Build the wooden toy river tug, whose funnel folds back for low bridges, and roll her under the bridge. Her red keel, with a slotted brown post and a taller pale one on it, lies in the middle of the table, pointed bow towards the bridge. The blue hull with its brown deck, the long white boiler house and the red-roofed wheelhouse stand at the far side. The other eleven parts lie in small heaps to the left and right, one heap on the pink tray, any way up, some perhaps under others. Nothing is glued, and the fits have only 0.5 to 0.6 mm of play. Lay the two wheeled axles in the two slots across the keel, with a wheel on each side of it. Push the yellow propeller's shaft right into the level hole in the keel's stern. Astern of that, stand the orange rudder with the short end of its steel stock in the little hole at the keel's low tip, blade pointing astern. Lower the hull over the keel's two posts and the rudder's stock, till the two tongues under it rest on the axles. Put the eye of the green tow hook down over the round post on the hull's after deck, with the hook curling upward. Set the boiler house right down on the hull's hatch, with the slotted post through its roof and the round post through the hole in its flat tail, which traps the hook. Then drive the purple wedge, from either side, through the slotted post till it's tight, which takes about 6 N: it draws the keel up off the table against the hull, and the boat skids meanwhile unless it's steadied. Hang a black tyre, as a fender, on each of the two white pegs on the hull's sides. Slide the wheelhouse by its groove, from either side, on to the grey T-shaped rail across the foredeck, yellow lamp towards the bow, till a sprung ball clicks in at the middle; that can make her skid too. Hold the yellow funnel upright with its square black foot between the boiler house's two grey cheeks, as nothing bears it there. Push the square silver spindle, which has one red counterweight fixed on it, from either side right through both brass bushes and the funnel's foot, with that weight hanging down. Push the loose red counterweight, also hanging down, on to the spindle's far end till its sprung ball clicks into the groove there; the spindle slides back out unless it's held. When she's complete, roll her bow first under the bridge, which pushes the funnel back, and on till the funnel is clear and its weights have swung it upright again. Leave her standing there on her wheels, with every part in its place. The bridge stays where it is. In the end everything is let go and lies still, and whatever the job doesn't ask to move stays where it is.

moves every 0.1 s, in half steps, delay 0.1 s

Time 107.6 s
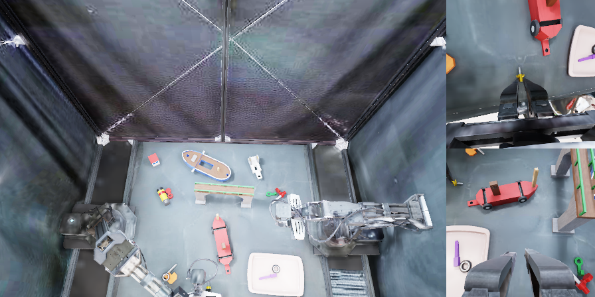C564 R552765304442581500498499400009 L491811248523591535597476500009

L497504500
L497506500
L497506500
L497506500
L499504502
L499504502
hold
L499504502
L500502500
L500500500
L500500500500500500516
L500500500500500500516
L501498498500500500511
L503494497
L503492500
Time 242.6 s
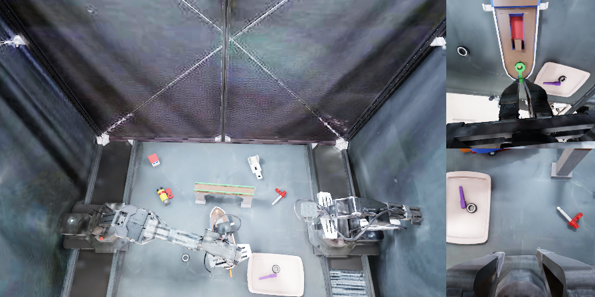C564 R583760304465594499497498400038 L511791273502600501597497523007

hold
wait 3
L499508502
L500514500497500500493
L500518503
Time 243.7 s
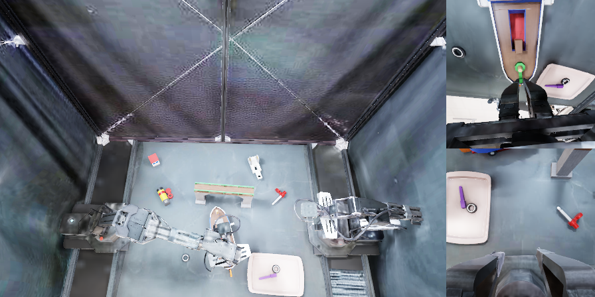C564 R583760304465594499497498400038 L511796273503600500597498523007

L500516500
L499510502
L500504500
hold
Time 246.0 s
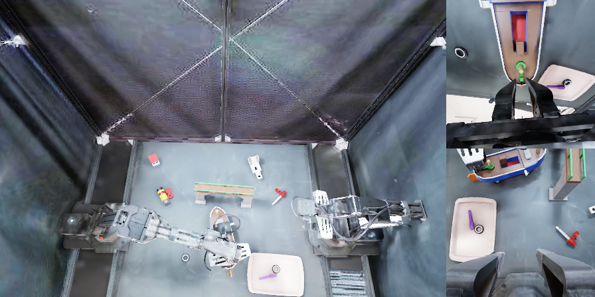C564 R573751302455589499495497400038 L510796274500600499597500523021

R451454517497516516524 L523440519503498484500
R434446534495528519524 L540418533507496472500
R433452548496534517513 L543414555511494468500
R443464554497534513500 L540422568514494467500
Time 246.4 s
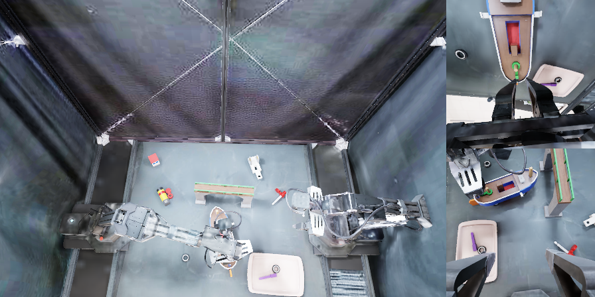C564 R562742306447585503485494401061 L513789277507600502597493524021

R454472550498530512500 L529438569517492473500
R460482555498530509500 L518446573520492475500
R463488558499530507500 L511450576520494478500
R465490562499530507500 L508450579520496478500
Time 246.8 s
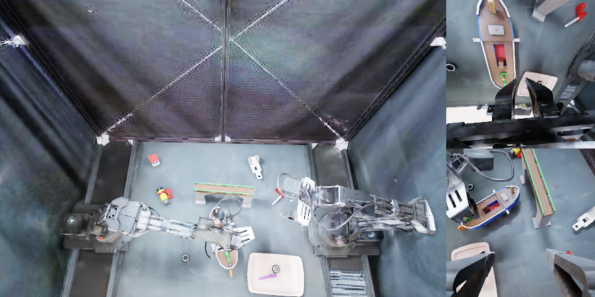C564 R554740315445583512467491406062 L518781289521597513594476526021

R471498564499530504500 L505450583522496476500
R474502567499530504500 L502450584523496478500
R476506568499530502500 L499452581523496478500
R479514568497530500500 L494452580525498479500
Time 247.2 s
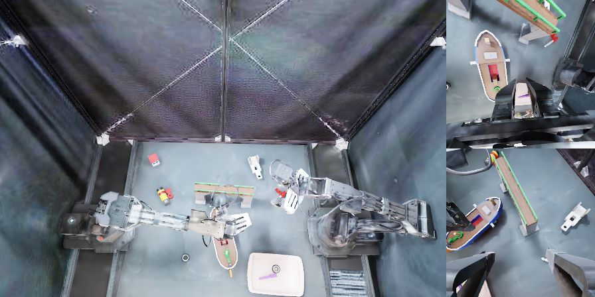C564 R549743326448583520450490414062 L519775304532591526589462524021

R482520570497530500500 L493452579525500479500
R485522573498530499500 L491450581525502482500
R486526571498528499500 L488452575525504482500
R489530568497526497500 L485454573524504483500
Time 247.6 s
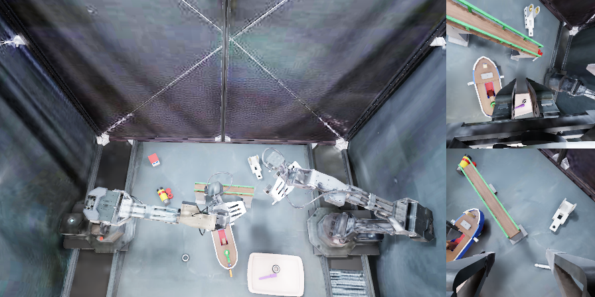C564 R546750338456586526435489425062 L517769317540583538585450518021

R490532566497526497500 L483454571525504482500
R494516546500518500500 L488466547517504488500
R492516545500516500500 L486468543519506489500
R493524551498518499500 L481468546523508490500
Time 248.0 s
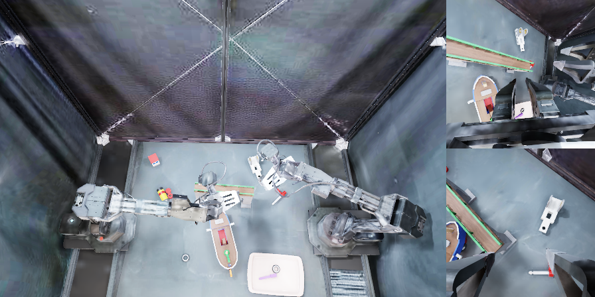C564 R545758348464589528425490435062 L514764328547574547581442510021

R494534562498522496500 L476462558526508487500
R496516546500516500500 L482468545518506491500
R496518543500514500500 L481474539519508492500
R494526549498516499500 L476476540521510494500
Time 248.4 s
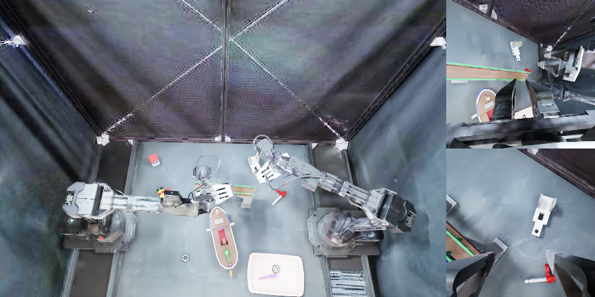C564 R544767356471591529418492443062 L511760336552566554578438500021

R495536557498520496500 L472474544525514492500
R495518545501514498500 L480478535518510494500
R494518542500512500500 L478490531517510498500
R491528546500514500500 L472500529520512501500
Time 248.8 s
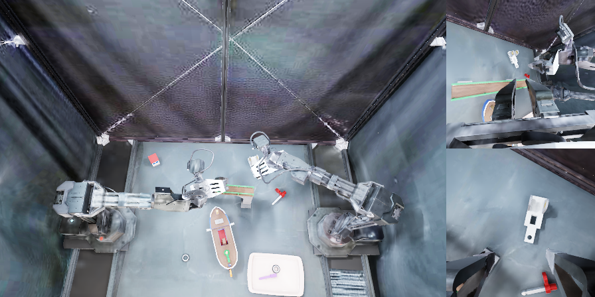C564 R544776364479594528413495451062 L506758343558558558576436488021

R493538556498518499500 L466504532524516502500
R494518542500512500500 L476500524517512501500
R493518543502512501500 L479516519512508504500
R489524548502512501500 L478532518510508510500
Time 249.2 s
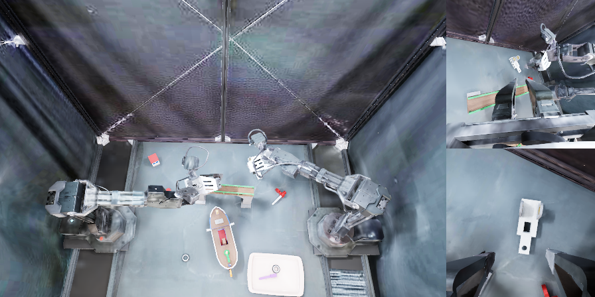C564 R544786371484595526409496459062 L501759348561552560576439477021

R490530554501514498500 L475542518510508513500
R492516545502512501500 L479530516508506509500
R491510537503508503500 L488514508506504505500
R492504532503506503500 L496502502
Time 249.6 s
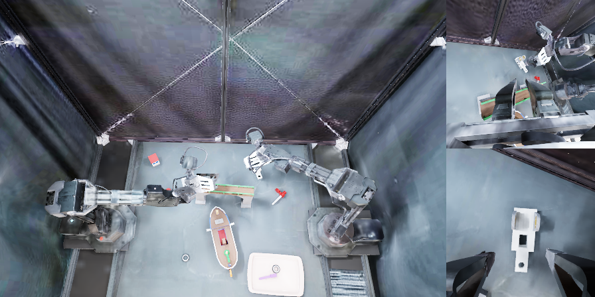C564 R543795377489597524406498465062 L498765351559554560579445472021

R493502531503506503500
R493494528505506504500 L501496498
R493490525505506504500
R492486522506506505500
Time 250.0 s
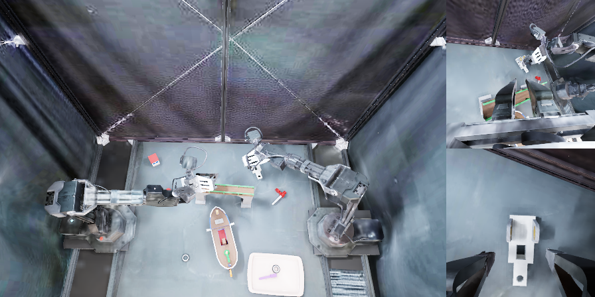C564 R543800380492597523405499468062 L497765352559553560579445471021

R492484522506504505500
R495484522506504505500
R494484521505504504500
R494482521505504504500
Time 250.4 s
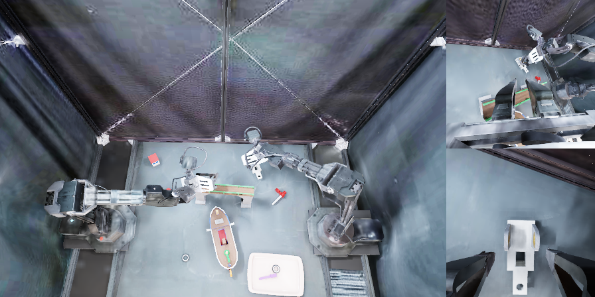C564 R543803382493597522405500469062 L497765352559553560578445471021

R493476518506502505500
R496472515506502505500
R494470511506502505500
R494468511506502505500
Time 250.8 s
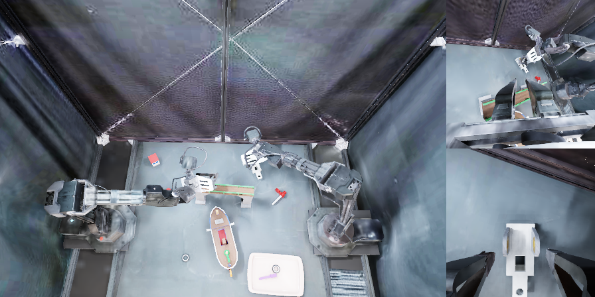C564 R543804383493597522405500470062 L497765352560553560578445471021

R493468512506500505500
R494470511506500505500
R497474507506500505500
R497476507505500504500
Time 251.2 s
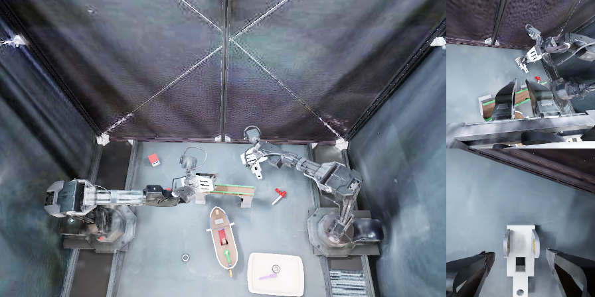C564 R542803384493597523404500470062 L497765352560553560578445471021

R499484504
R499494502
R499496502
hold
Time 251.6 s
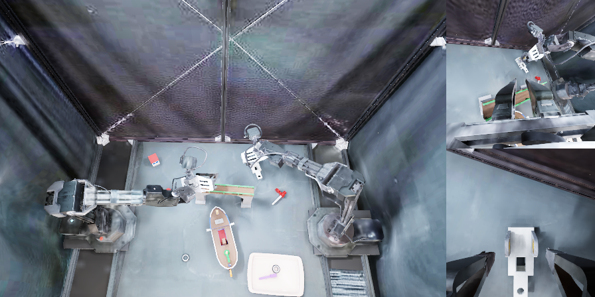C564 R542800384492597525404499471062 L497765352560553560578445471021

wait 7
R499514502
R498528506
R498540509
R502550510498500499500
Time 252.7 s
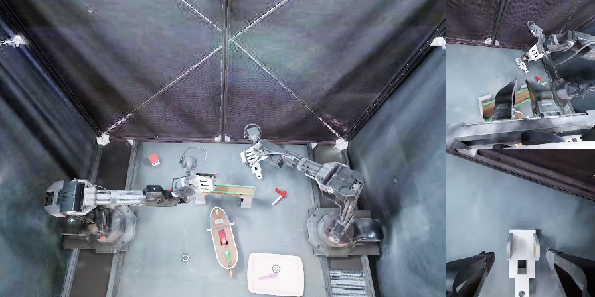C564 R541801385490596526405498470062 L497765352560553560578445471021

R505546507
R507540501
R508532496
R509526495
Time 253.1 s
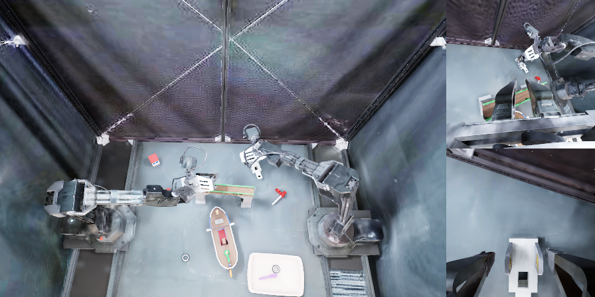C564 R540805387489596526405497470062 L497765352560553560578445471021

R511524493
R511522493
R511522493495502496460
R509516495497502497460
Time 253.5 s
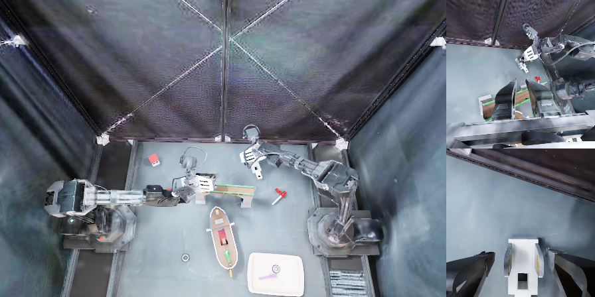C564 R540807387490596526405498470055 L497765352560553560578445471021

R505510497498500499460
R504508495498500499462
R504508495498500499461
R504508495498500499461
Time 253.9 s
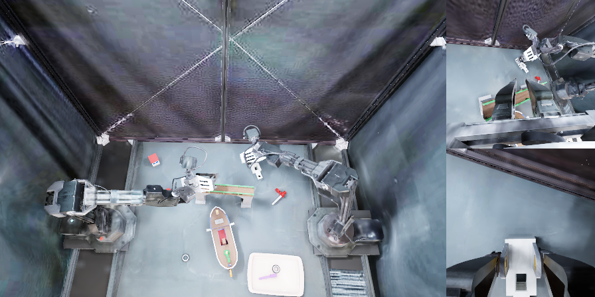C564 R541807387490596526404498471040 L497765352560553560578445471021

R503488497
R504468495
R503450497
R496432502
R491440508
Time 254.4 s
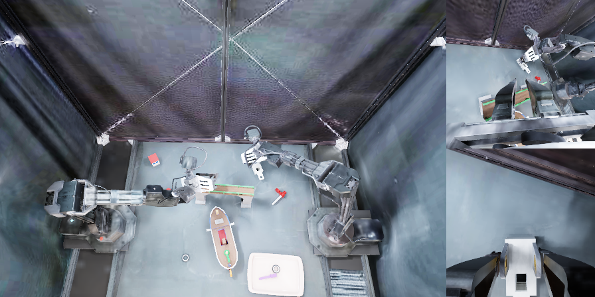C564 R543805386493597523404500472040 L497765352560553560578445471021

R489458507503498505490
R489472507503498505490
R491476508505500504490
R488474508505498504490
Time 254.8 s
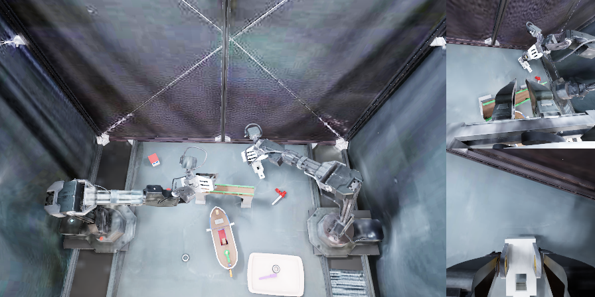C564 R543802385493597523404499471040 L497765352560553560578445471021

R489476507505498504490
R491480505
R494488501
R496496502
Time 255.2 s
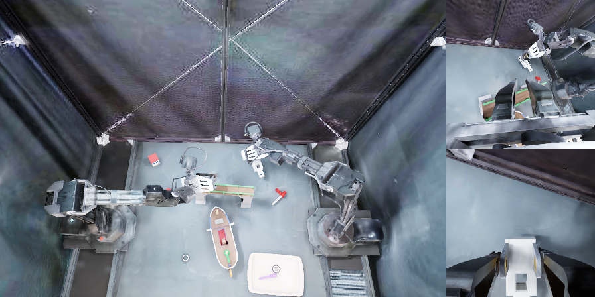C564 R542799386491597524404498471040 L497765352560553560578445471021

R497498500
hold
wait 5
R474470500505500507490 L519480479503506497500
R449440500510500513490 L541458456505512494500
